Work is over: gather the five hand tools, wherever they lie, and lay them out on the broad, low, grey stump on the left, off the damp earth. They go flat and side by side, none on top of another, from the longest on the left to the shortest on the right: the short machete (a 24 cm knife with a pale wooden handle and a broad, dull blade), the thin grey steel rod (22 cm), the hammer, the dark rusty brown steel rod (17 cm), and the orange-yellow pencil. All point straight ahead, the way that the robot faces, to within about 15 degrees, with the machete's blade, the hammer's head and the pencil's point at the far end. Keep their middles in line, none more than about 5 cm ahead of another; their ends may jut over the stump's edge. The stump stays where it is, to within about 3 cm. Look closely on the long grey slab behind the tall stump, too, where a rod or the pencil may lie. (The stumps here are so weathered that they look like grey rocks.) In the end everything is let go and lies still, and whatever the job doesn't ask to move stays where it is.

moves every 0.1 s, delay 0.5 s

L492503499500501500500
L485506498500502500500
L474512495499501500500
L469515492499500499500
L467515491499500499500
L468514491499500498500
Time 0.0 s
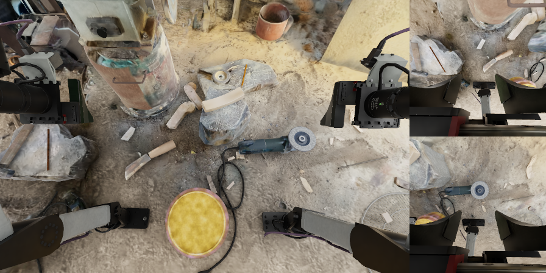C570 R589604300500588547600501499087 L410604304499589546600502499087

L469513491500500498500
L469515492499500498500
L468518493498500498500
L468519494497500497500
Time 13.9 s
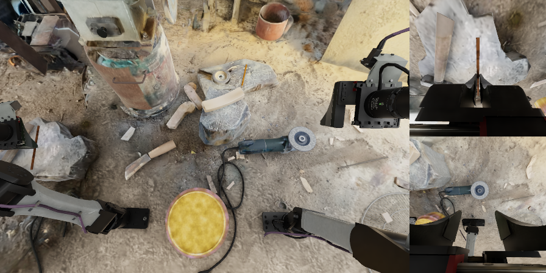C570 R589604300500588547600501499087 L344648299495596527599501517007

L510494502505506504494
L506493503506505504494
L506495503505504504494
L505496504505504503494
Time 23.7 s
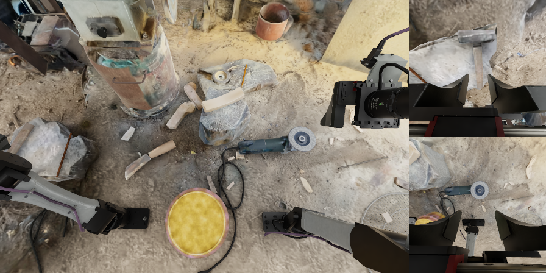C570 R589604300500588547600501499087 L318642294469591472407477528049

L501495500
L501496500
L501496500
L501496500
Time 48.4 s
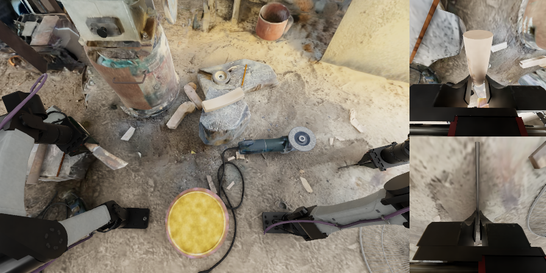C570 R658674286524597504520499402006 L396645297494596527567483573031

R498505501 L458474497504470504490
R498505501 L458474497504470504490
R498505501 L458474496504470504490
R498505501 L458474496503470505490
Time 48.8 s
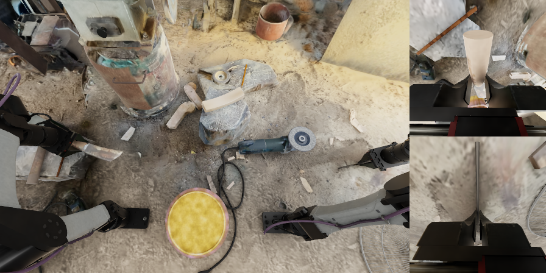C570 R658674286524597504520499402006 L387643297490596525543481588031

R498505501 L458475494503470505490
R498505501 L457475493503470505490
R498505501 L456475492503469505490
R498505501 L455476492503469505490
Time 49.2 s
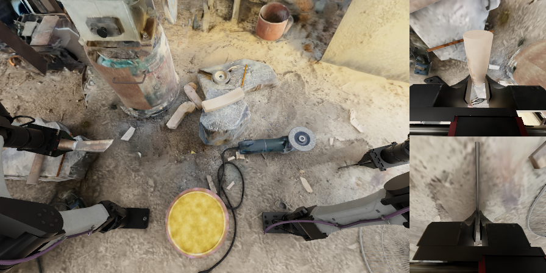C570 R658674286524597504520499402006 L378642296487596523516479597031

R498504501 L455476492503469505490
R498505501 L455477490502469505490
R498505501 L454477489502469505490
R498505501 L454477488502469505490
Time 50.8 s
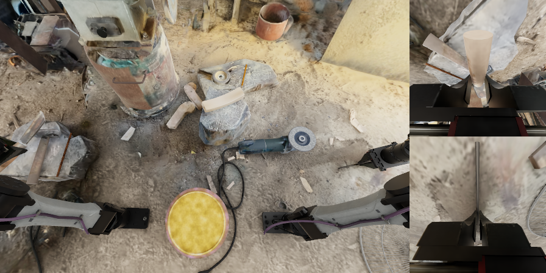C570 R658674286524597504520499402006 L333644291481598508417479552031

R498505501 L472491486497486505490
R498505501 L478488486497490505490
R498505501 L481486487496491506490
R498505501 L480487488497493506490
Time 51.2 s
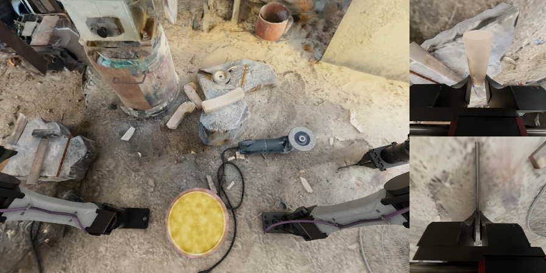C570 R658674286524597504520499402006 L320650290482598504406482530031

R498505501 L480490487496494506490
R498505501 L482487487497496506490
R498505501 L482486487497496507490
R498505501 L483488487497497507490
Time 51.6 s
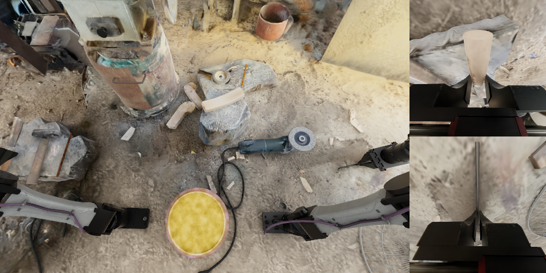C570 R658674286524597504520499402006 L315655291485599502403485521031

R498505501 L484489487497497507490
R498505501 L485492486497497507490
R498505501 L485495486496497507490
R498505501 L485498486496497506490
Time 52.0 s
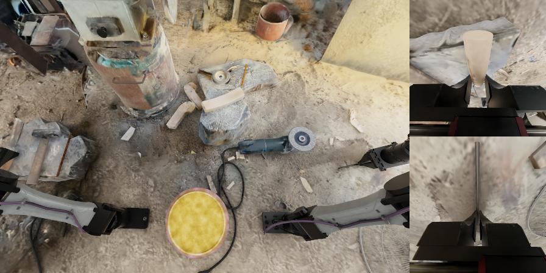C570 R658674286524597504520499402006 L314658291486599501403486519031

R498505501 L486499486496497506490
R498505501 L486498486496497506490
R498505501 L486497486496497506490
R498504501 L487497486496497506524
R498505501 L487497486496497506524
R498505501 L488496485496497505518
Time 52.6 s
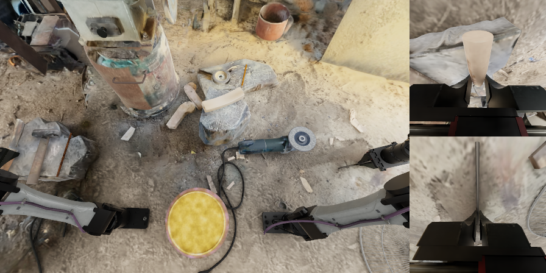C570 R658674286524597504520499402006 L314658291485599502403485518031

R498504501 L495499485495498502500
R498505501 L497499484495498501500
R498505501 L498499485495498501500
R498505501 L498499486495498501500
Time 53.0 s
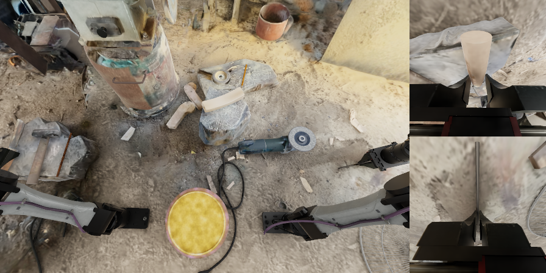C570 R658674286524597504520499402006 L311658291482598503403481517053

R498505501 L499499489496499501500
R498505501 L499499490496499501500
R498505501 L500499491496499501500
R498505501 L500499493
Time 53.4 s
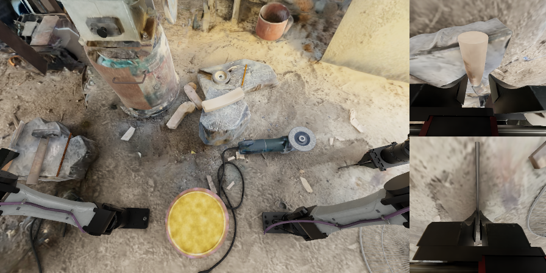C570 R658674286524597504520499402006 L311658290481598502403481517054

R498505501 L502499496
R498505501 L502499499
R498505501 L503500500
R498505501 L503500501
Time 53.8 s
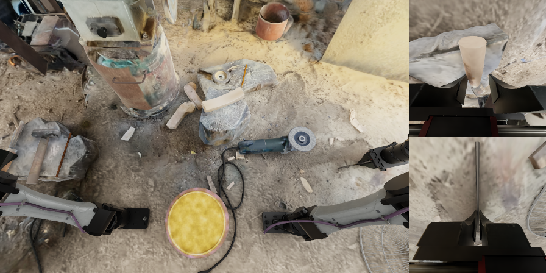C570 R658674286524597504520499402006 L310658289479598500403480516054

R498505501 L503500501
R498505501 L503500501
R498505501 L503500501
R498505501 L503500501
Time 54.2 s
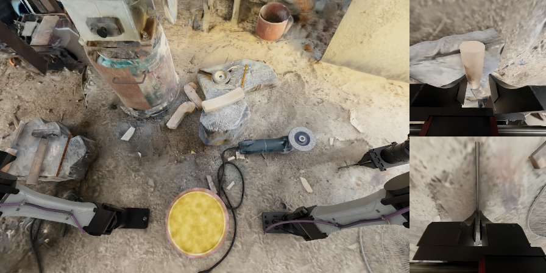C570 R658674286524597504520499402006 L309658288478598498403479516054

R498505501 L503500501
R498505501 L503500501
R498505501 L503500501
R498505501 L502500501
R498505501 L502500501
R495498499499500502495 L508494499500500497500
R491491496498500503495 L513488497499500495500
R484475498501499505495 L514472499501502496500
R477459501505497506495 L511455504503503498500
R463441502509495507495 L513436512511508505500
R456425502513494506495 L519426516517512510500
R466436502511495503495 L520443515516511507500
R458441501512494505495 L529443517519514508500
R449447500513492508495 L536446519522517507500
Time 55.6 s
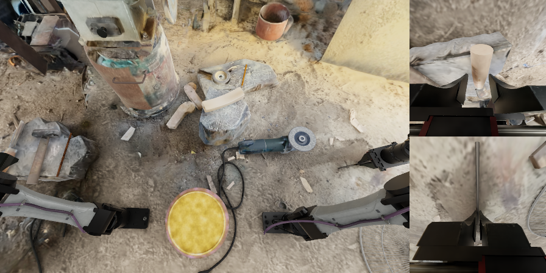C570 R656673285521598505521500402006 L314655285485599494402486516054

R439442499516490510495 L546445519525520508500
R432437498518489510495 L544435521528521512500
R447453498513492509495 L527447522524517512500
R451463498511492509495 L517457524522515511500
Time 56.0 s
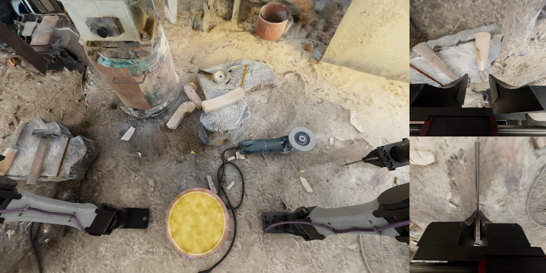C570 R648656286519597517524513404006 L320638284478598502405478522054

R452469498511492510495 L512468524519514509500
R449464498513491509495 L515470522519514509500
R457466497511492507495 L510468521518512510500
R457465497512492506495 L512464520519512512500
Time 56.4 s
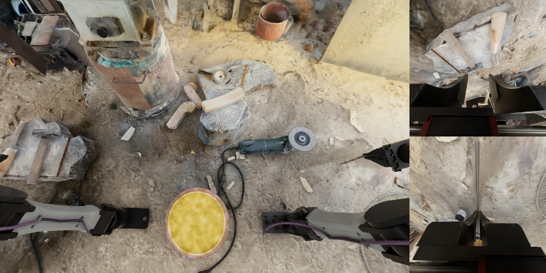C570 R635640287512593534531529409006 L337625283478596519409473531054

R454466497513491507495 L514463520520513513500
R452464497514491507495 L517466520520514512500
R448462497516490508495 L523462521522516513500
R446463497516489509495 L528460521524518514500
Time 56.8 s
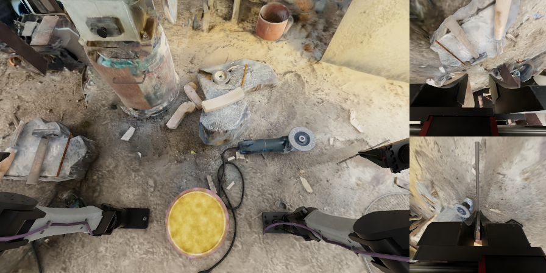C570 R625633287504590544534540415006 L344622284480594528412470536054

R444465497517488510495 L533461521526520514500
R442466496517487511495 L536460520527521515500
R441467496517487512495 L537461521527522516500
R441467496517486512495 L538462520528523516500
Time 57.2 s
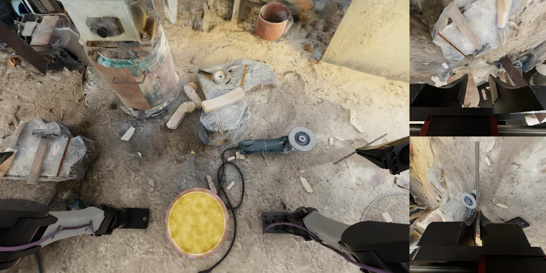C570 R616625287497584555538551423006 L351618284479590538416463540054

R441468496517486513495 L538463520528523516500
R440469496516485513495 L539463518529524516500
R440470496516485514495 L540464518529524517500
R441471496515486515495 L542464517529525518500
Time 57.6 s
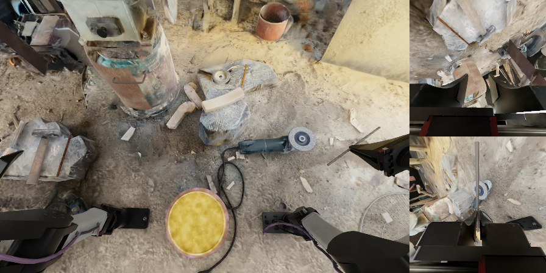C570 R604618286486574566540565435006 L365614284480582554424453544054

R442472496515486515495 L544465515530525518500
R442473496514486516495 L544465514530526518500
R444473497513487517495 L545466513530526517484
R447473498512488517495 L545467512530526517484
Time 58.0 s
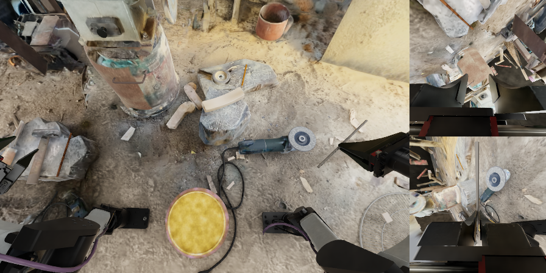C570 R590612286471563572541576450006 L378611285486571569434441547054

R450473500512489516495 L546468511530527517490
R451473501512489515495 L547468510530527517500
R451474501512489515495 L548467509530528516500
R452473502512489514495 L548468508530528515500
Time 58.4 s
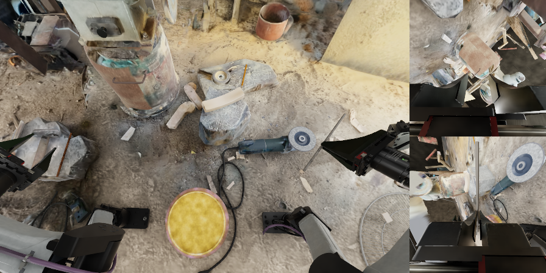C570 R575608286453551572538586465006 L392609287494556582447428545048

R454474501511490514495 L548468507529528514500
R456474501511490513495 L548468506529527513500
R458476501510492512495 L549468504528527511500
R459478502510493511495 L550467503527527510500
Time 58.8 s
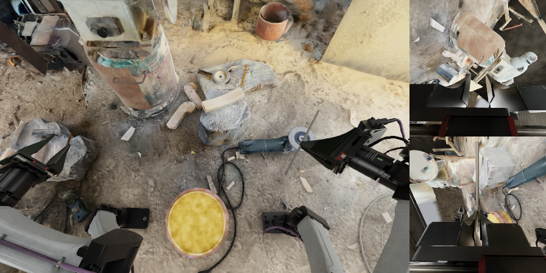C570 R559606286438539568531592476006 L405608288506541591461417540039

R459478503510494511495 L551467501525527509500
R460477504511495511495 L551469500524527507500
R461475504511496511495 L550471499522525507500
R461474504512496511495 L548473499522523507500
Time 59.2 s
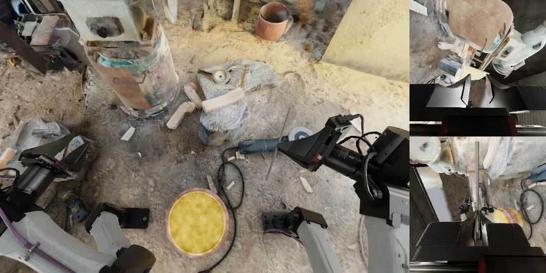C570 R543605284423526559522596485006 L419608290523526594476408532039

R461474505511496512495 L547472499522522507500
R460476506510496512495 L546472498522521506500
R461478505509497511495 L546471498522520505500
R461478503509497511495 L545473499520520503500
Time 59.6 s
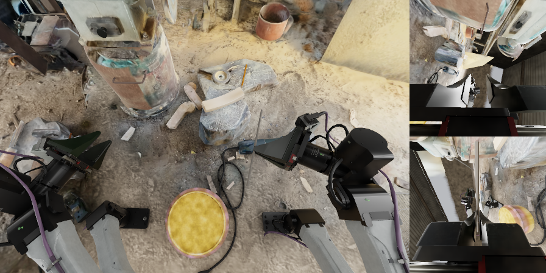C570 R528605282414518547515598490006 L435607291547514587485404524039

R469478503508498510495 L545475500519519502500
R475477504507499510495 L545475499519519501500
R481475505507500509495 L545474498519519500500
R483475504507501509495 L544474497519519499500
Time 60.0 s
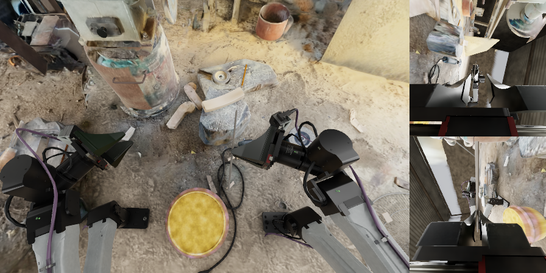C570 R514607281408513537511599492006 L451606290566509575493402517039

R489473502507501508495 L531472497519514498500
R491472502507502508495 L526469496519512497500
R491472503507502508495 L524466495519511497500
R489472503507501508495 L526465493520512497500
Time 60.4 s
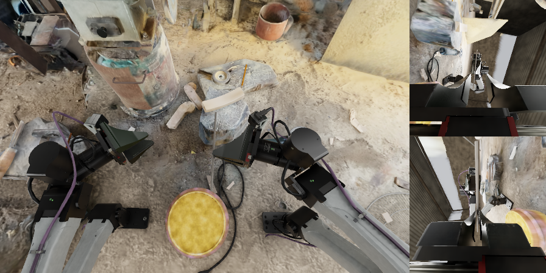C570 R504609282405510531508599493006 L465607290580508560498401516039

R489472503507501508495 L525463494520512496500
R491469504507501508495 L522459496521511496500
R492467504507502508495 L520457496522510495500
R494466504507502508495 L515455495522508494500
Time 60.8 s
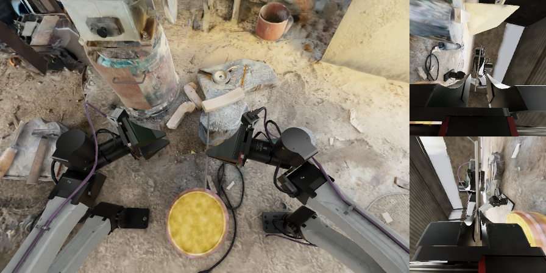C570 R500609281405509530507600494006 L474611292585510551501402518039

R493464503508502509495 L513457494521508494500
R493463504508502509495 L513458494520508494500
R494464504507502509495 L515459495519508494500
R496463504507503508495 L515459495518508494500
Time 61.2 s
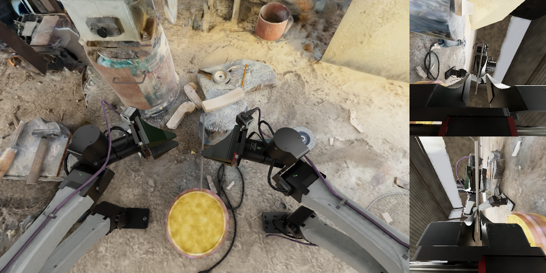C570 R498611282404509528508599493006 L480613292588512545504402519039

R497463503507503508495 L514458496518507494500
R497464502507502508495 L514458496519507494500
R498465502507502508495 L511458496519507494500
R498465502507502508495 L509459495518506494500
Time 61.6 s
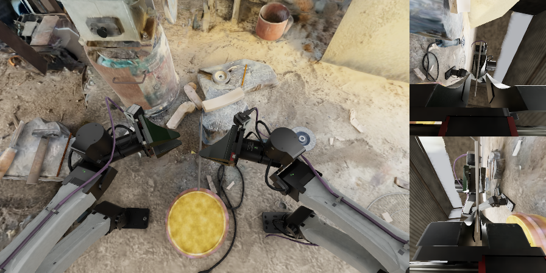C570 R496612282404509528507599493006 L482613292590511543504401517039

R499469502506502507495 L508459495518506493500
R500478500505501505495 L508459494518506493500
R501488499503501503495 L508459493518507493500
R501494498 L507460493517507494500
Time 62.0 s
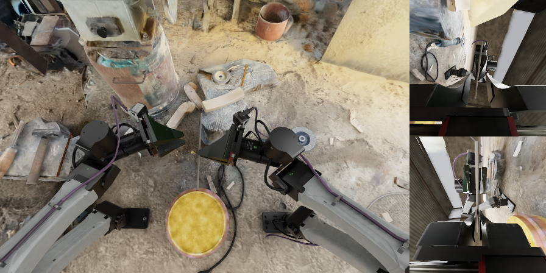C570 R496610282404508528506600494006 L484612293590512542505401516039

R501497499 L506464494516506494500
L504473494513505495500
L503484494509504497500
L502491496506503498500
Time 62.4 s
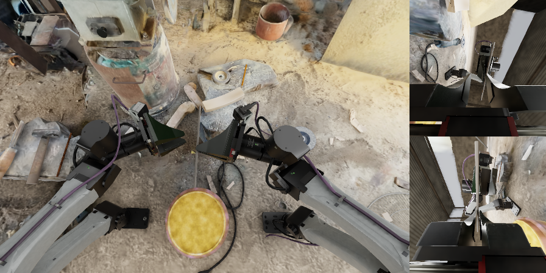C570 R495603283405501530501600499006 L484611293590510542504401515039

L501494498504502499500
L500496499
L500498500
hold
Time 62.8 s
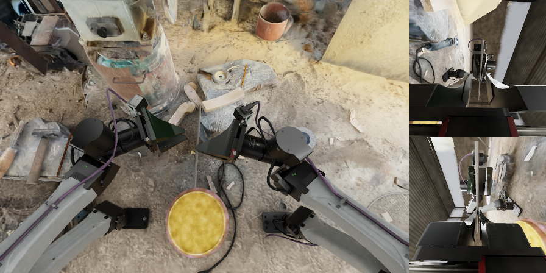C570 R495602283405500530500600500006 L486604292592502540501400504039

hold
hold
L504500503
L508500505
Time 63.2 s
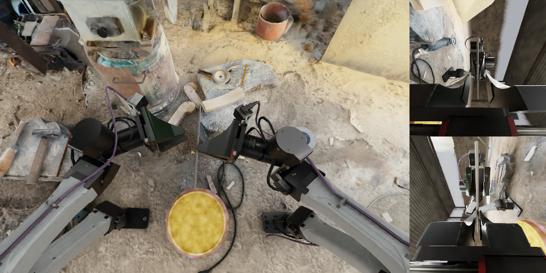C570 R495602283405500530500600500006 L486602291593500537500400500039

L513500507
L514500509
L513499511500497500500
L511498512501496499500
L506499511501495499500
L505499510501495499500
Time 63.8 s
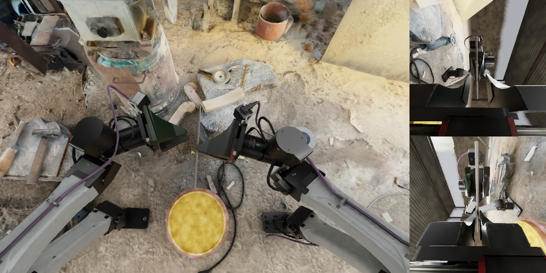C570 R495602283405500530500600500006 L489602291594500535500400500039

L505499509501495500500
L507499510500496500500
L507499510500496500500
L506500510500496500500
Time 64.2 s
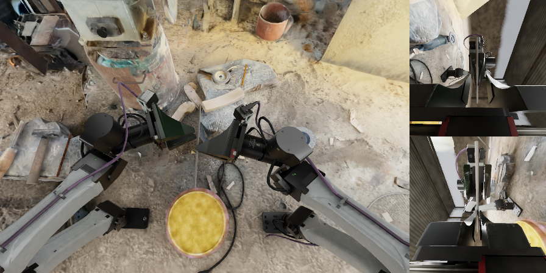C570 R495602283405500530500600500006 L493602292594500534500400500039

L505500509500496500500
L503500508500496500486
L502500508500496500486
L501500507500496500476
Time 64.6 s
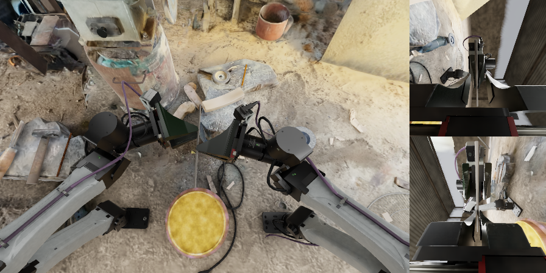C570 R495602283405500530500600500006 L495602293594500534500400500039

L501501507500496500484
L500500506500496500482
R499503500 L500499506500496499491
R499504500 L500499506500496499495
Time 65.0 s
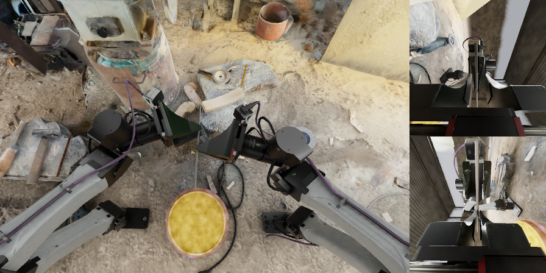C570 R495602283405500530500600500006 L496602294594500534500400500026

R499504500 L500499506500496499495
R500504500 L499499506500497499495
R500504500 L499500505500497499495
R499504500 L499500505500497499495
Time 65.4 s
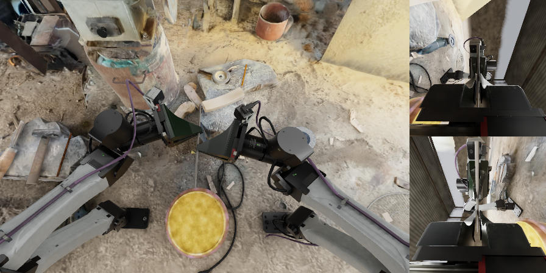C570 R495601283405499530499600501006 L497602294594501534501400500006

R499504500 L499500504
R499504500 L499500504
R499504499 L499500503
R499504499 L499500502
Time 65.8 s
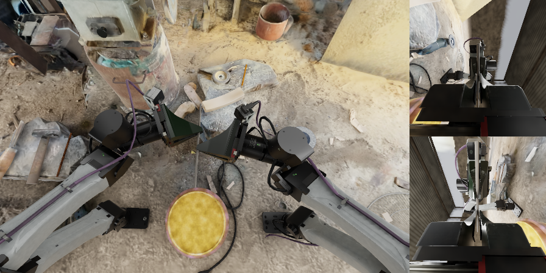C570 R495601283405499531499600500006 L497602295594500535501400499006

R499504498
R499504498
R499503498
R499503498
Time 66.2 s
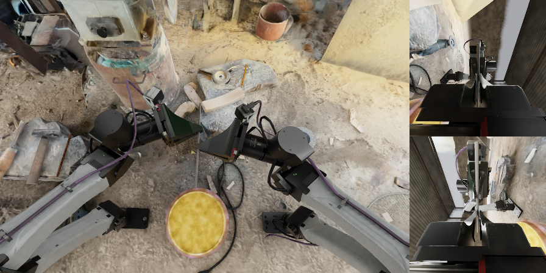C570 R496601284405499532499600500005 L497602295593500536501400499006

R499503498
R499503498
R499503498499499499525
R499503498499499499525
